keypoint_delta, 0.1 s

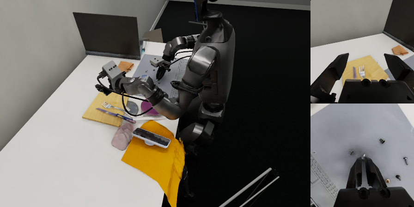R 17 656 876, -37 87 -32, -66 0 75, 7. L -204 505 657, -72 31 62, 63 -6 77, 82. Camera 670, 0 69 72, 100 0 0

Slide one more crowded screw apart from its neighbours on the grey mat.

R495499511499500502507500493 L500500500
